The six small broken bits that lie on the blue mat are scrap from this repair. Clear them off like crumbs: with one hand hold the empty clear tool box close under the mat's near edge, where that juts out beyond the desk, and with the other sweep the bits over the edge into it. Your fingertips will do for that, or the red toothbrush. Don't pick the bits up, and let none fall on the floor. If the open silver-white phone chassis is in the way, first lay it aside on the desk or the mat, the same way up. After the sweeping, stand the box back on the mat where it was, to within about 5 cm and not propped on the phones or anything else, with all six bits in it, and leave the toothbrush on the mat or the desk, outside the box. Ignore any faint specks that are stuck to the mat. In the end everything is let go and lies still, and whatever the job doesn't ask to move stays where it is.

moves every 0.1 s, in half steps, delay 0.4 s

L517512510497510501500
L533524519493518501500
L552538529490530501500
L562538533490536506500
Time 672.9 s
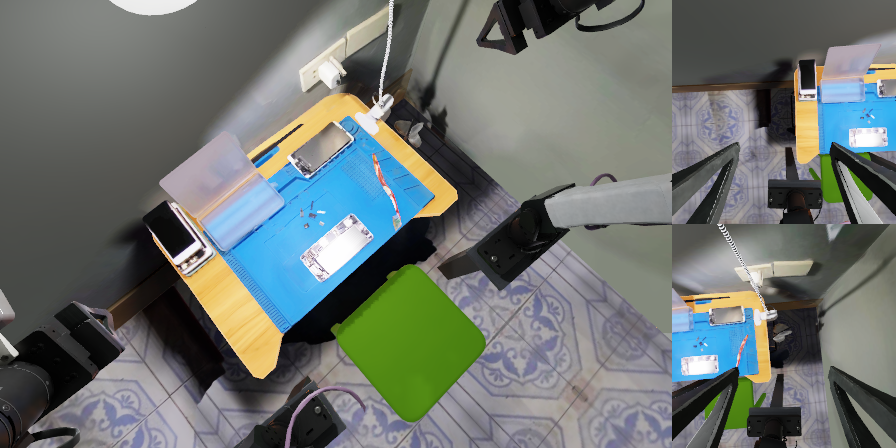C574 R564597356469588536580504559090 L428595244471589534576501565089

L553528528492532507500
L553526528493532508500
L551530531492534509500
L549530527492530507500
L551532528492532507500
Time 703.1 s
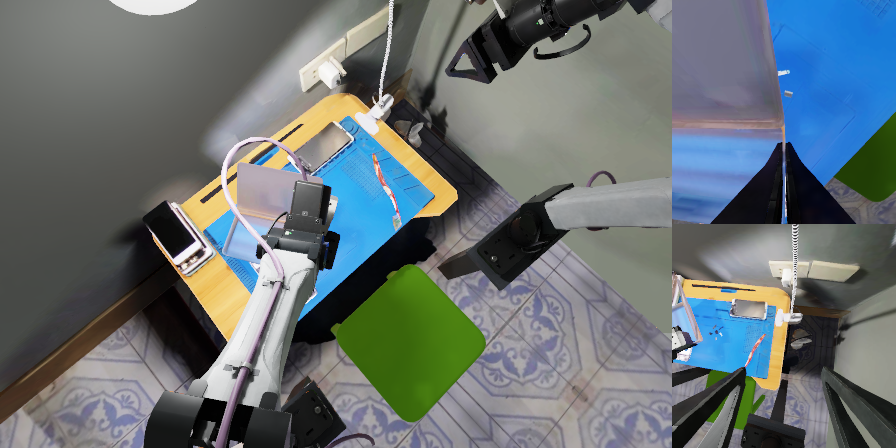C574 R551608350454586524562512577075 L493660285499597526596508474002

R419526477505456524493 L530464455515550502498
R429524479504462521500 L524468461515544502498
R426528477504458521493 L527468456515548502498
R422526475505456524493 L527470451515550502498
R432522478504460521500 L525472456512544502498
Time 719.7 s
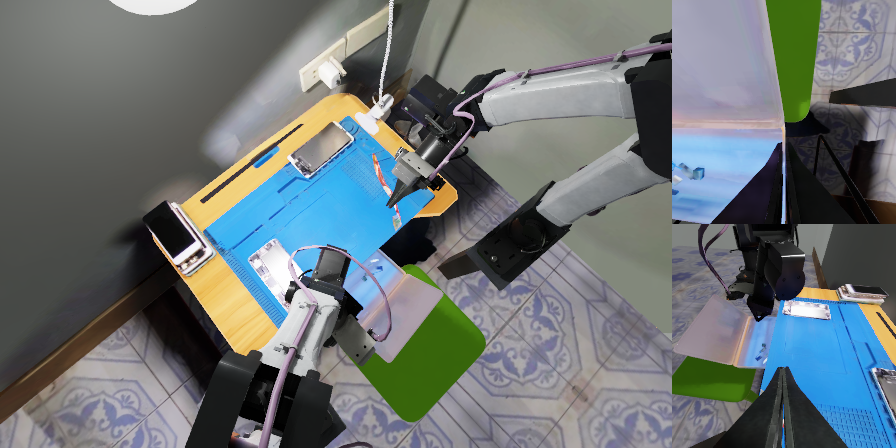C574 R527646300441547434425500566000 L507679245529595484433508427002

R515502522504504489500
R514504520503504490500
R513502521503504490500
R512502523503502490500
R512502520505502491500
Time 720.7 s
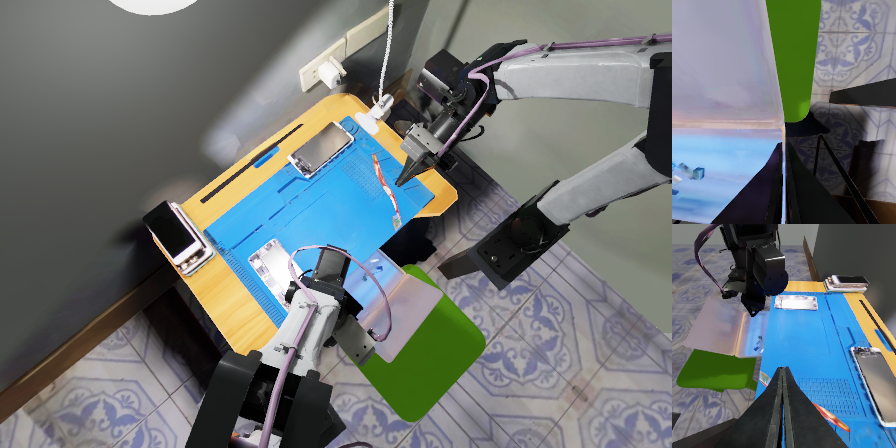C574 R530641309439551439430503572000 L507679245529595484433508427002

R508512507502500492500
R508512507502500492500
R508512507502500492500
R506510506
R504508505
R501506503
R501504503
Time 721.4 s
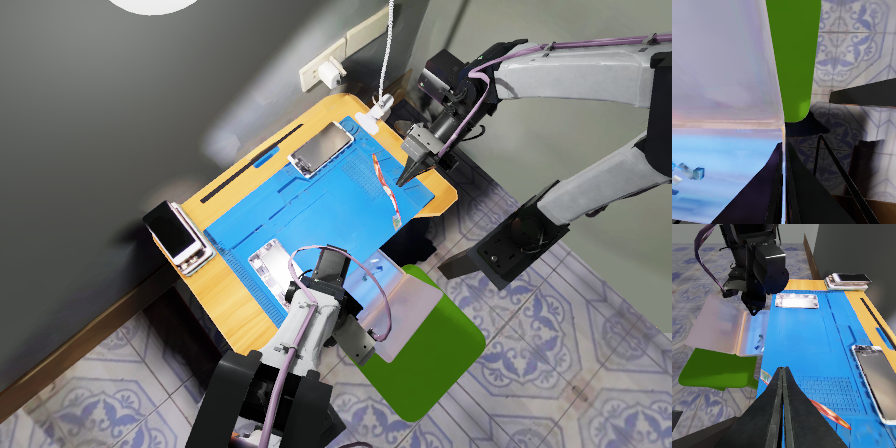C574 R531642309440552439431503572000 L507679245529595484433508427002

R499504502
R499504502
R499504502
R499504502
R499504502
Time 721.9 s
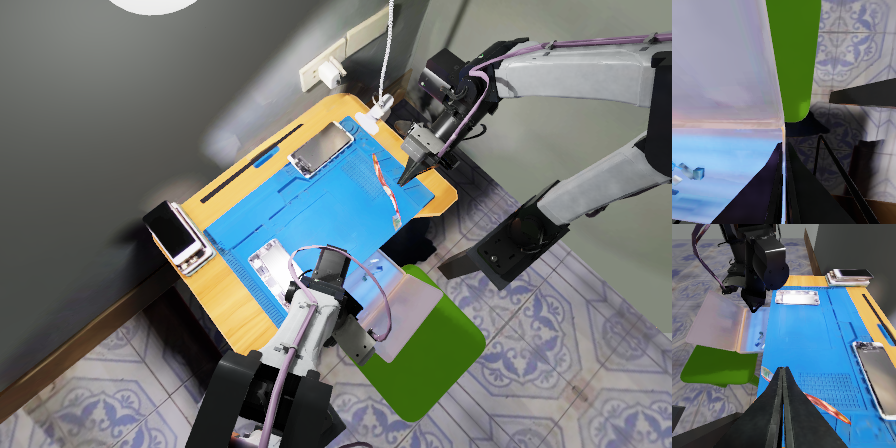C574 R532642309441554440431504572000 L507679245529595484433508427002

R500504500
R500504500
R500504500
R500504500 L506502494
R500504500 L511504488
R500504500 L521504475
L532502468
L539498467
L539492476504496497498
L536486488507494495498
L528486500506494494498
L525488500506496494498
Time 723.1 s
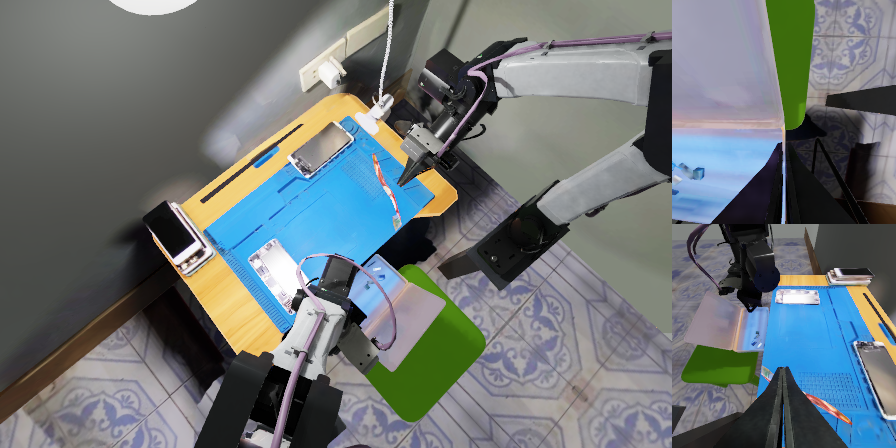C574 R532643310441554440431505572000 L509681240527595482432505427002

L523490499505496496498
L526490494505498496498
L525488491503498495498
L525488496506498494498
L525488496506498494498
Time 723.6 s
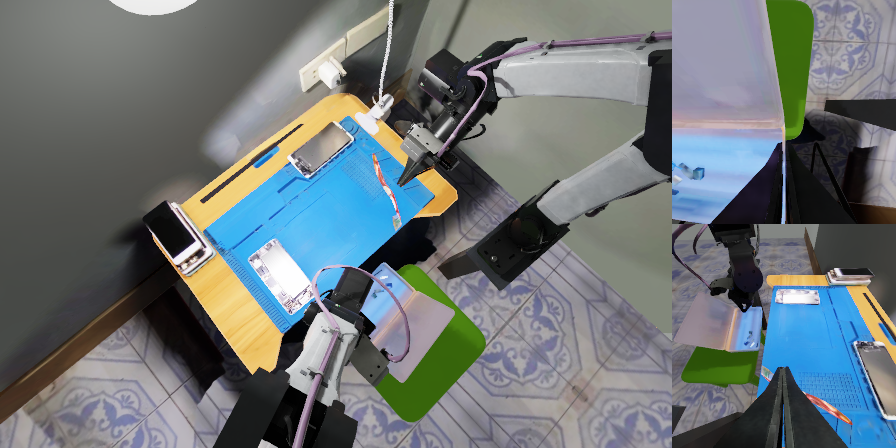C574 R532643310441554440431505572000 L512681236527595483433506426002

L522488498504498493498
L519488504504498493498
L515488506504498493498
L515488506504500493498
L515488506503500495498
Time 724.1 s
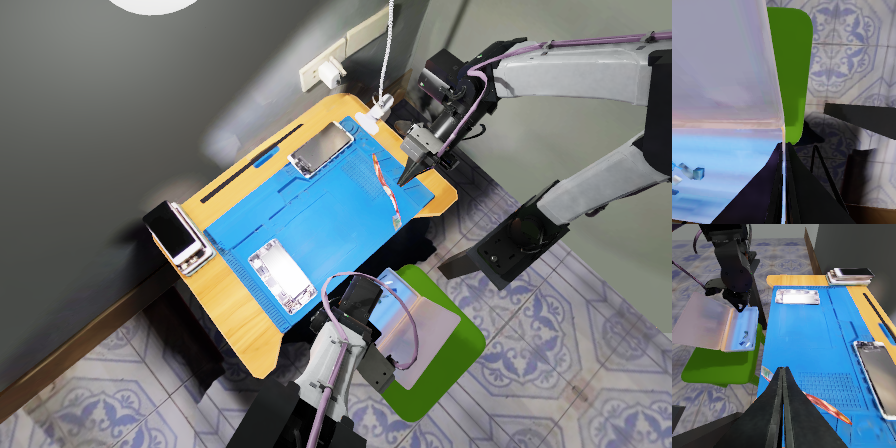C574 R532643310441554440431505572000 L515681233526595483433505426002

L515488506503500495498
L515488506504500493498
L514488508504500493498
L514488508504500493498
L514488508506500494498
L514488508506500494498
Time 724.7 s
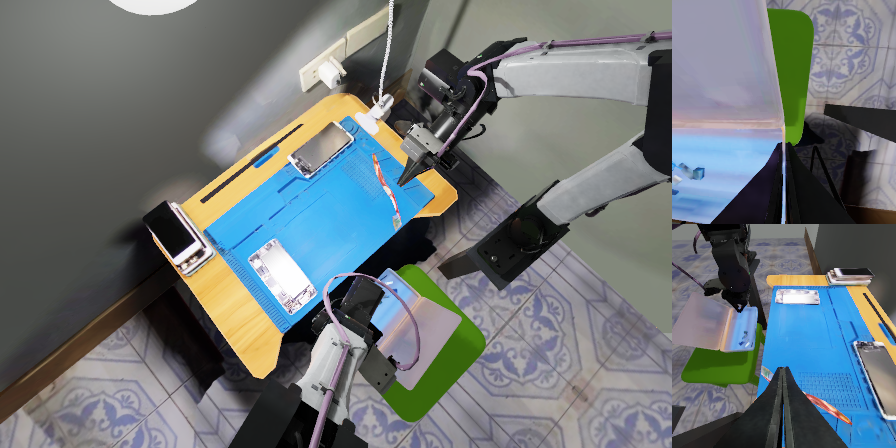C574 R532643310441554440431505572000 L515681233527595483433505426002

L512488507504500493498
L513488505503500495498
L513488505503500495498
R508492511501506498514 L514476503503500495498
R515486522502514497512 L515466502503502495498
R527472538503524495529 L519448499503502495498
R535460545506530494519 L518436496
R539452549507534492530 L517428498
R542454549504536489520 L514424499
R542456547503536486531 L509424500
R543458545502536485521 L503424499
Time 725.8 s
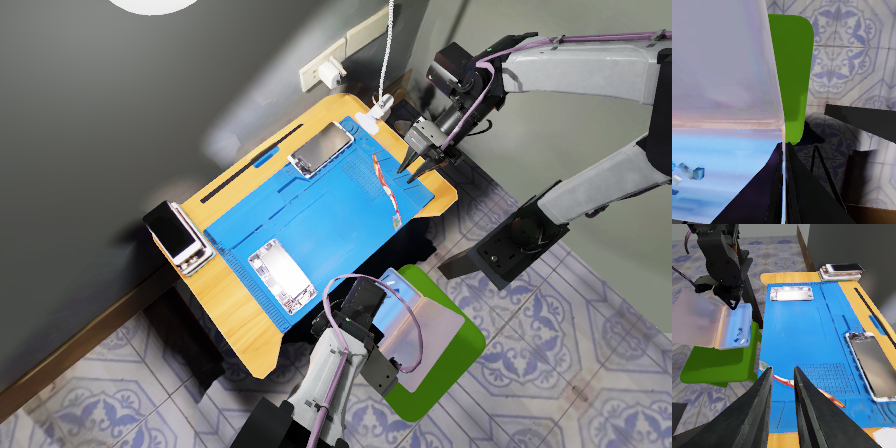C574 R533642313439555443435505576021 L516679233527595484433507426002

R543458545501536487530 L498438503498492499498
R542458547501538487520 L494452506498486499498
R530472528499526490511 L495462509498474499498
R515484511498516492500 L497466514499462497498
R506494497497506496500 L499464522502452497498
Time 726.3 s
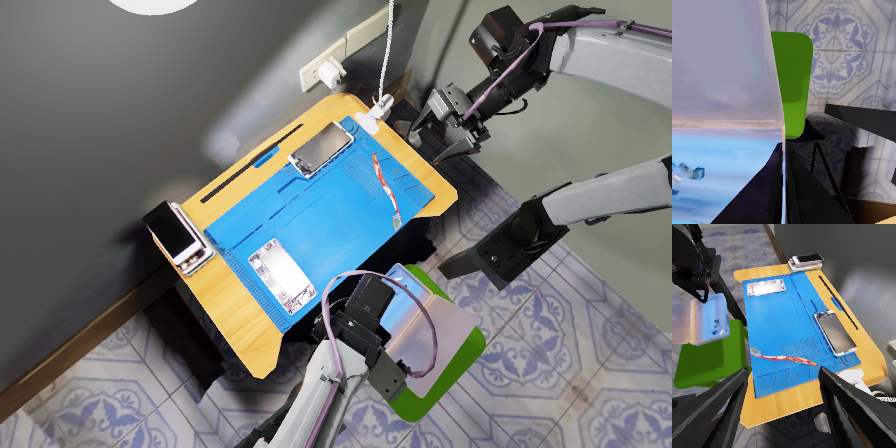C574 R542633326429561464456502590074 L517666234528595485433509426002

R503496495 L499464527502446497498
R502494497 L494472527501442498498
R501494498 L491480525501440498498
R501494498 L486484529501438498498
R499494497 L484486537503438499498
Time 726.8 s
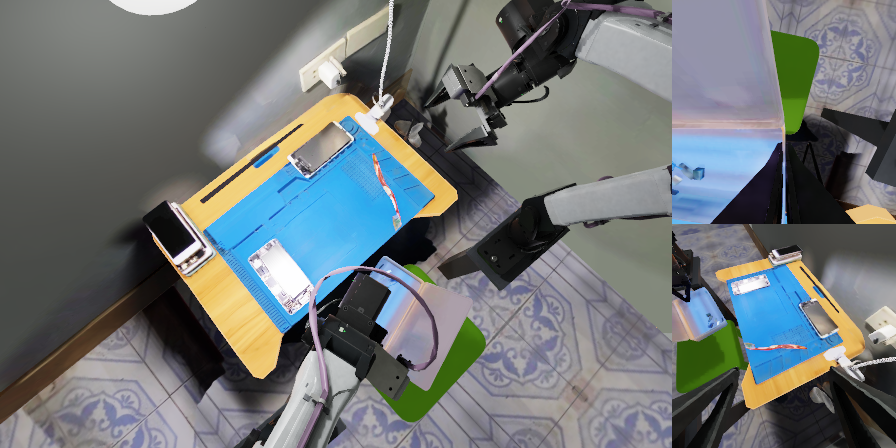C574 R546629332428565474469504595089 L516661235530595490447508416002

R499494497 L484484548507438499498
R499494497 L484484553509438500498
R501494498 L480484555509438500498
R501494498 L477482561509438500498
R501496498 L475484564511438501498
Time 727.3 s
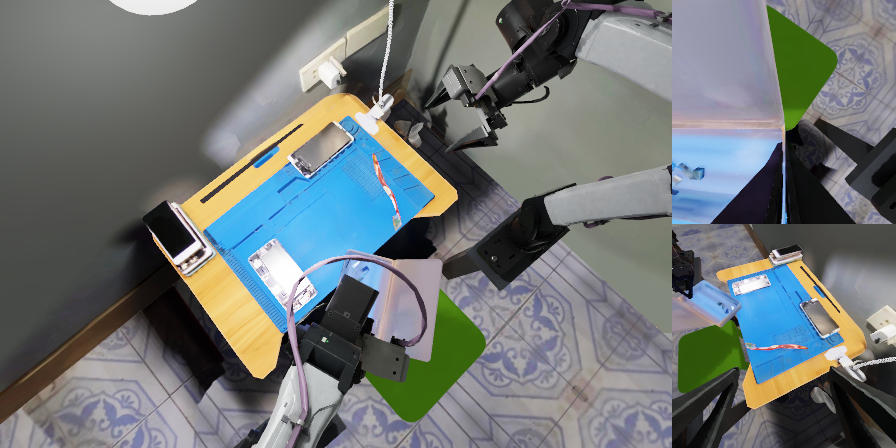C574 R546629331429565474469504595089 L514658237532595497480504402002

L473484568512438500498
L472482574513438501498
L471482580513438501498
L469482584513440501498
L468480590513440501498
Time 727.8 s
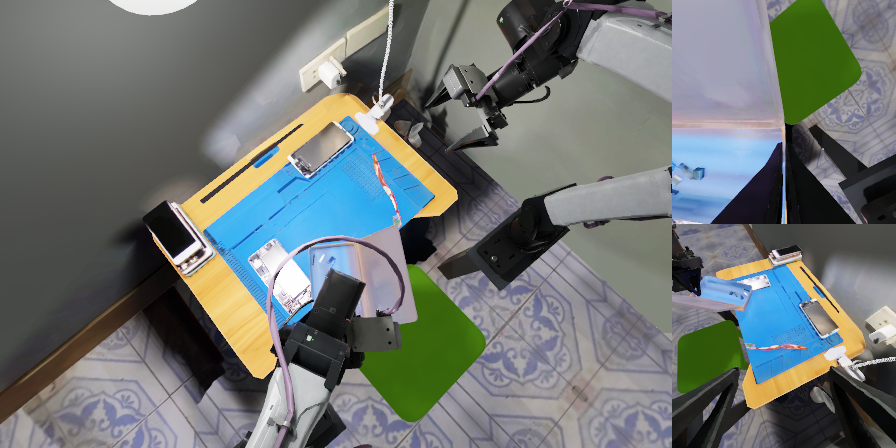C574 R546629331428565474469504595089 L511658242530595506512503401002

L469478600515438502498
L471476608517438503498
L470476614517438503498
L468476618516438504498
L465476620516438504498
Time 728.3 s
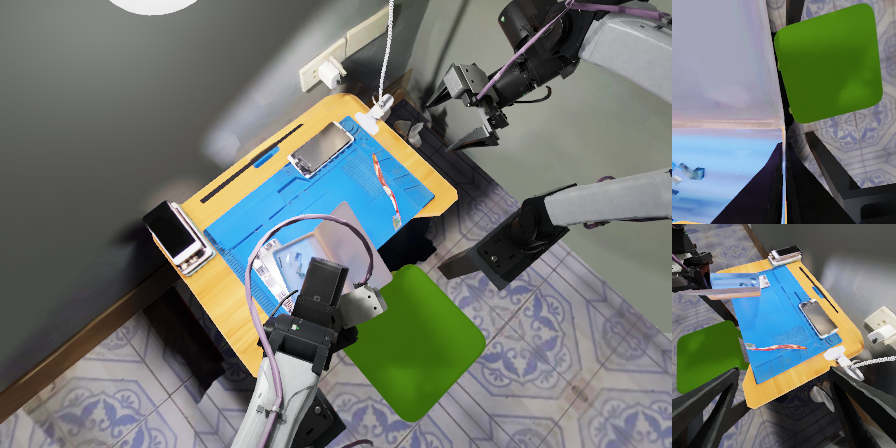C574 R547628331428565475469503595089 L505658250524596515547502412002

L463476619516438504498
L459476617516436504498
L457476613516436504498
L455476612515436506498
L452476610515436506498
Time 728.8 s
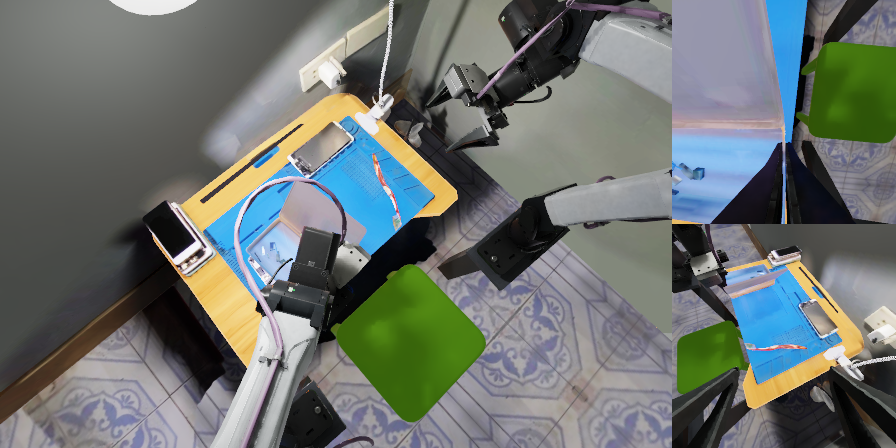C574 R547628331428565475470504595089 L501658265515596522574503433002

L449478607514436508498
L444478599512436507498
L441480593509436508498
L438482589507434508498
L436484586507434508498
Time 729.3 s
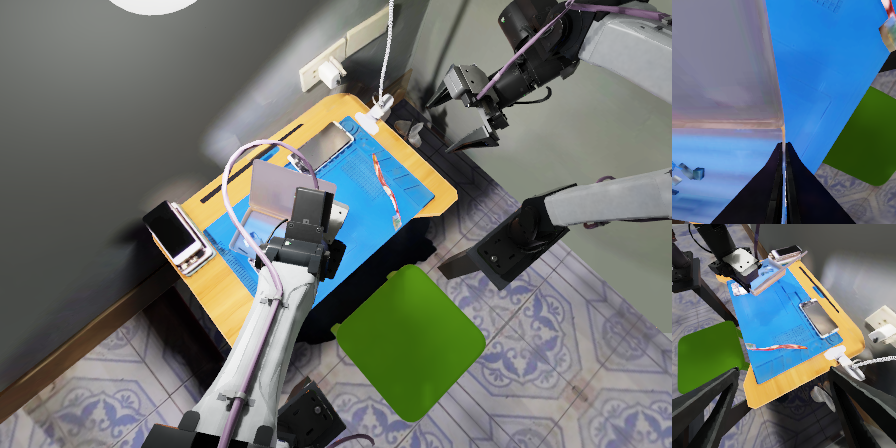C574 R547628331428565475470504595089 L495658284505596527594504467002

L434486580506434510498
L433488570506438510498
L436488560506444510498
L442488550506452510498
L454486534503466511498
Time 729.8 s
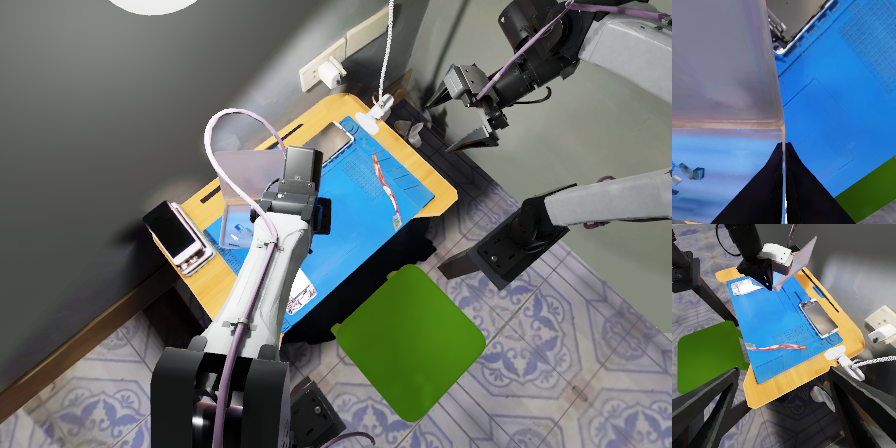C574 R547628331428565475470504595089 L488657301495596528600505503002

L458488529503470511498
L462490527503474511498
L463492530505476512498
L462492527505478512498
L463492525505478512498
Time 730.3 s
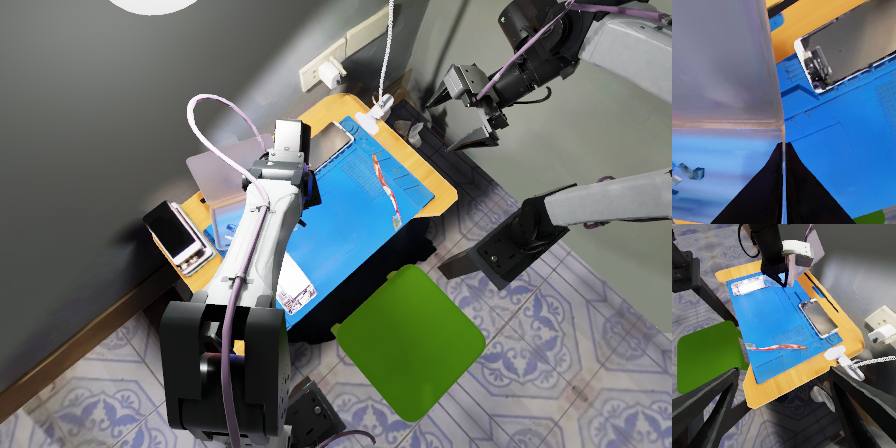C574 R547628331428565475470504595089 L481658310487596525596505528002

L464490528505480512498
L464490528505480512498
L465490526505482512498
L469488519505486512498
L473488515505490512498
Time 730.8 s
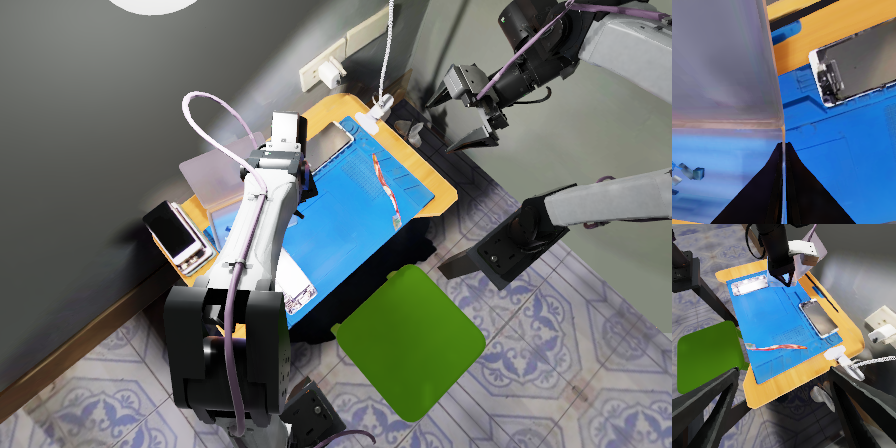C574 R547628331428565475470504595089 L478659314485596522592506539002

L476486514505492512498
L476486514505492512498
L476486514505494512498
L476486514505494512498
L475486516507494513498
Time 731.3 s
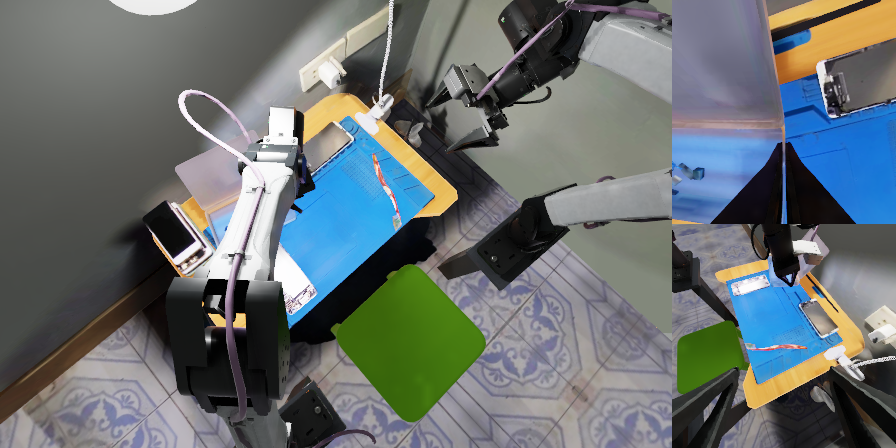C574 R547628331428565475470504595089 L477659315483596521589506544002

L475486516507494513498
L475486516507494513498
L478486515505494512498
L478486515505494512498
L480488514506494510498
L481490510504496509498
L483492509504496509498
L483492509504496509498
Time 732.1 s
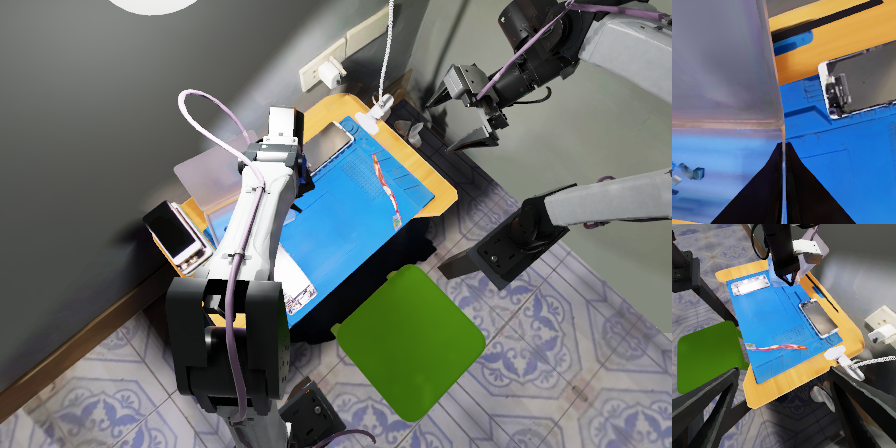C574 R547628331428565475470504595089 L476659316482596521589506545002

L483492509504496509498
L483492509504496509498
L483492509502496508498
L486494508503496506498
L488494509503498506498
L489494508503498506498
L491494508503498506498
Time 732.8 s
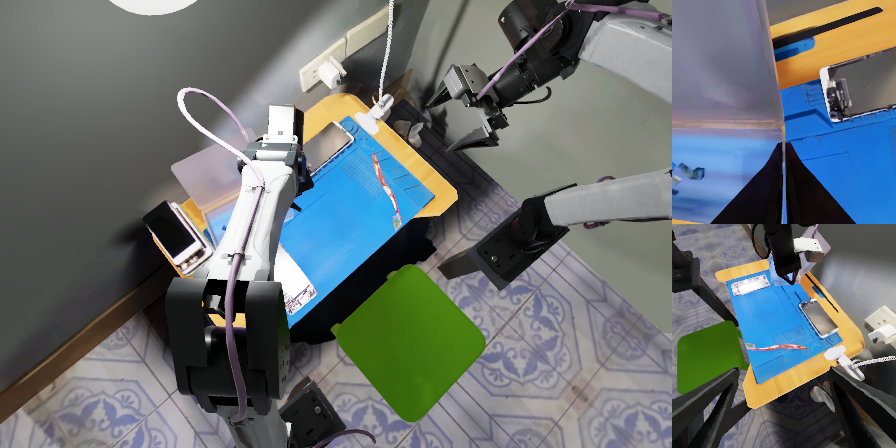C574 R547628331428565475470504595089 L476658316481596522589507546002

L491494508503498504498
L491494508
L491494508
L491494508
L492494509
L493496508
L495498504
L495500502
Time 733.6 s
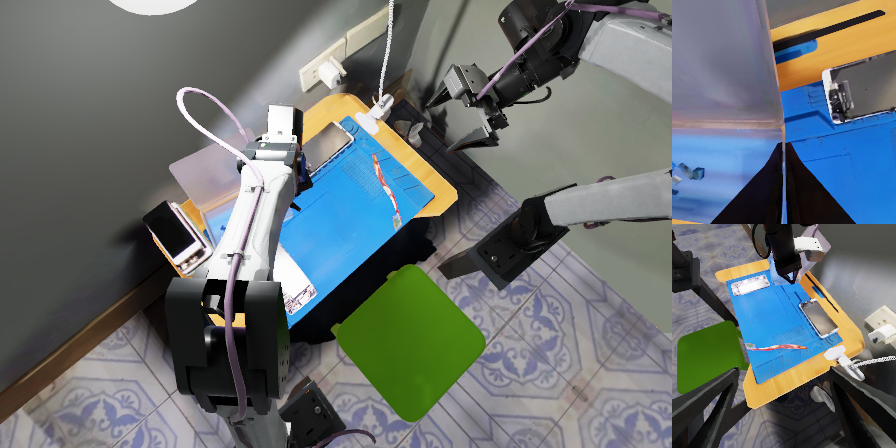C574 R547628331428565475470504595089 L475658316479595522588508546002

L495500502
L496500503
L497500501
L496498503
L497498501
L497498501
hold
L497498501
L497498501
L490504510501492503498
L481508517501486503498
L471518527501476503498
L463526530499468502498
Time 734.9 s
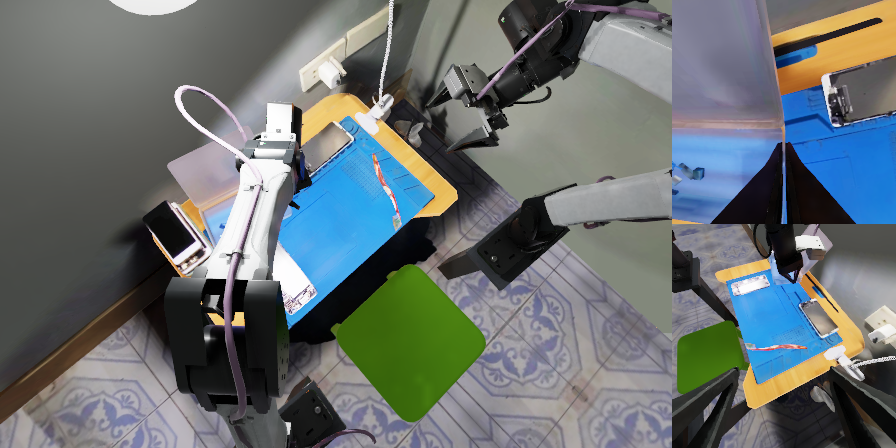C574 R547628331428565475470504595089 L474658317479595523588508547002

L470520517499474502498
L474524510498476499498
L479522504498480499498
L480522512501482498498
L484520507501486498498
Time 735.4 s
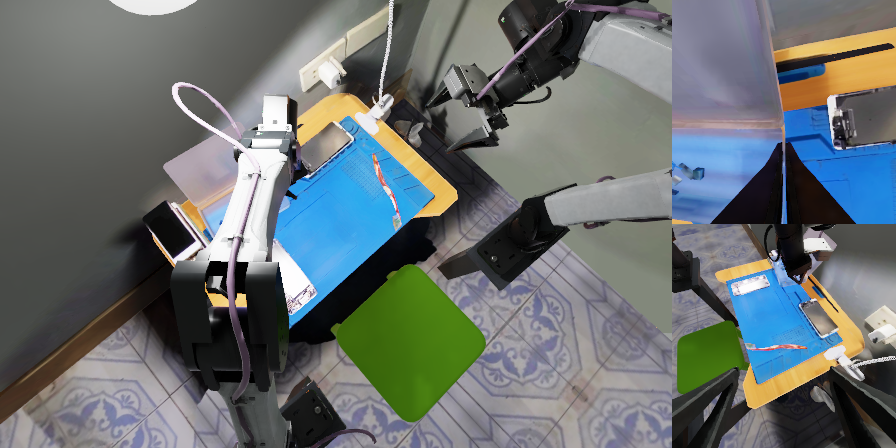C574 R547628331428565475470504595089 L470660323476595522582508556002

L487520502500490500498
L491516504502492501498
L493516508502494501498
L493514508
L494514506
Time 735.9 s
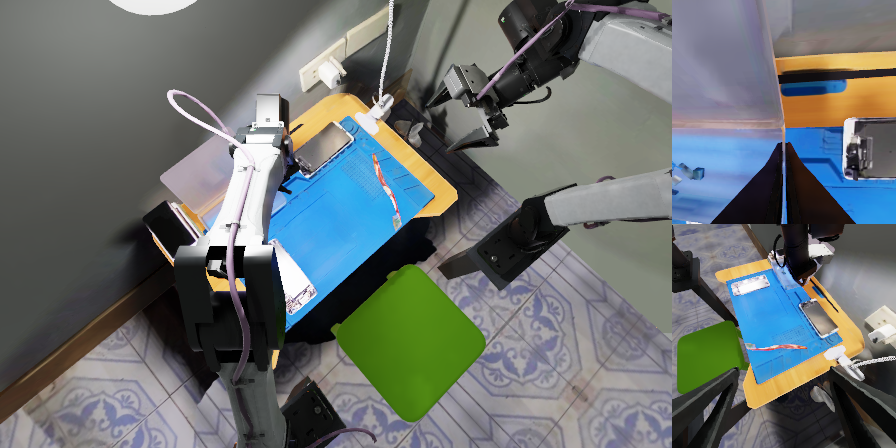C574 R547628331428565475470504595089 L466665324475595518576507565002

L494516506
L497514505
L497516505
L498518503
L498518503
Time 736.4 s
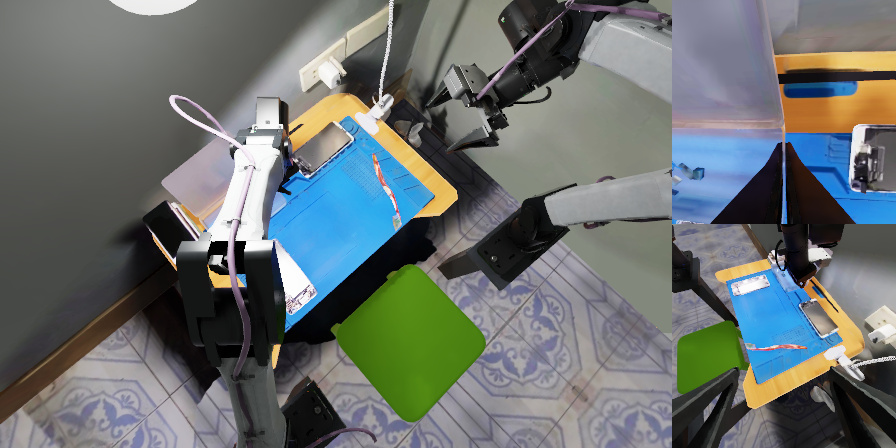C574 R547628331428565475470504595089 L466667325475595517574507567002

L499518502
L499518502
L499518502
L499518502
L499518502
L500516500
L500516500
L500516500
L501516498
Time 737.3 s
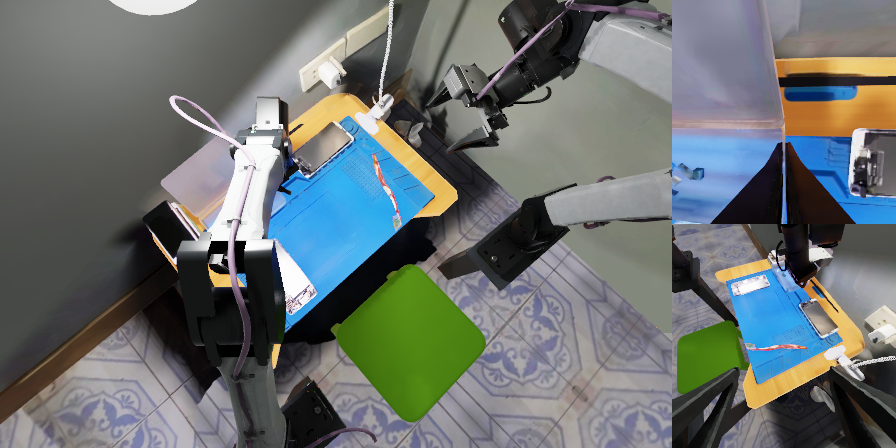C574 R547628331428565475470504595089 L465667325474595518573507568002

L501514498
L501514498
L501514498
L501514498
L501514498
L503514499
L503514499
L501512498
L503512499
L503512499
L503512499
L503512499
L503512499
L503512499
L503510499
L503510499
L503510499
L503510499
L503510499
L503510499
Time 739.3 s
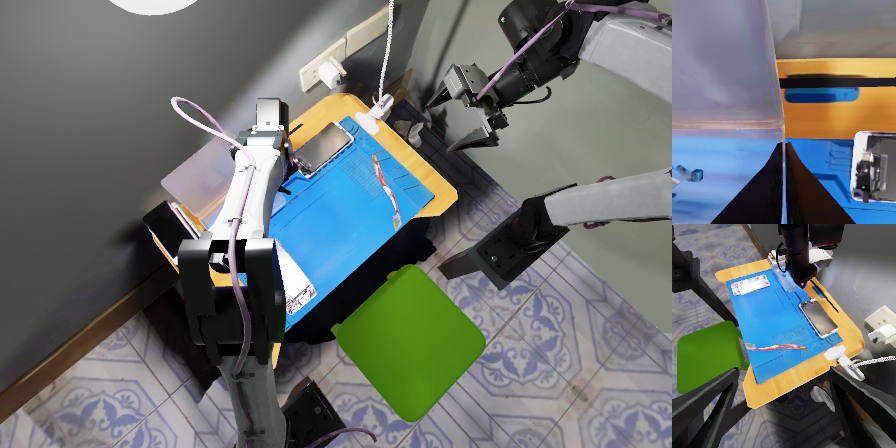C574 R547628331428565475470504595089 L465668326473595518573508568002

L503510499
L503508499502502497518
L503508499504502493518
L504498497501500494533
L503494483496500495520
L502476476491500495518
L505460471490500497508
L508432465490500497517
L509404464490500497513
L514374443492500498518
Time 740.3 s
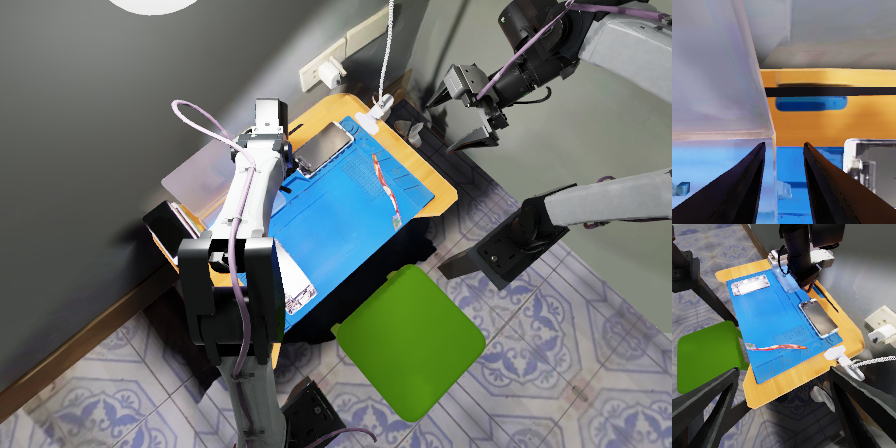C574 R547628331428565475470504595089 L465669329474594524573503568038

L517344436499500497511
L517354450505500498516
L521360429505500498511
L522378407501500498506
L526382380497498498511
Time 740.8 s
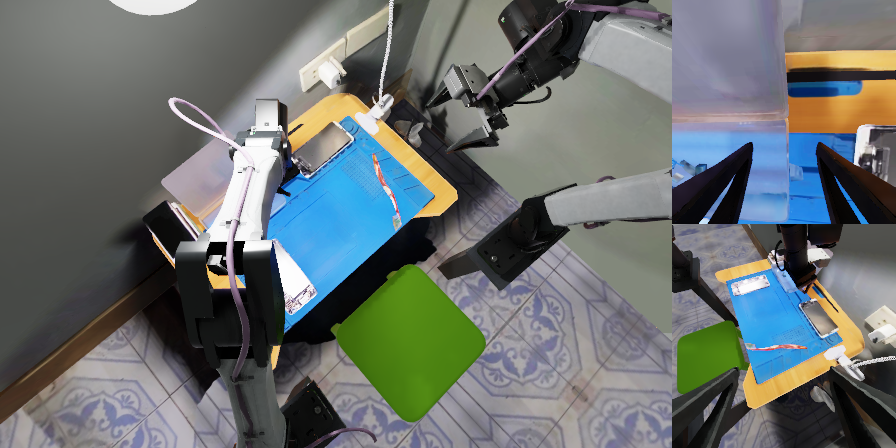C574 R547628331428565475470504595089 L466666323475595517574507567065

L532366378501498498510
L529386415504500497506
L521418446
L514454467
L512472470
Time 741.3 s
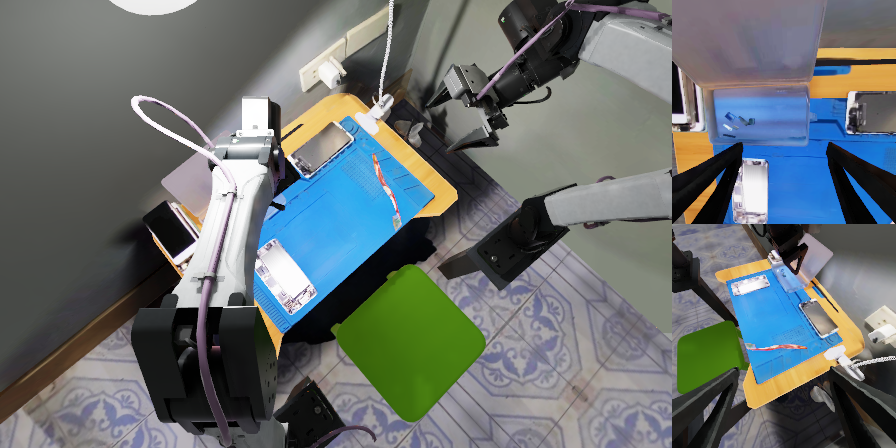C574 R547628331428565475470504595089 L466649312475595518573507568083

L513472473
L512470475
L512470475
L512470475
L513470477
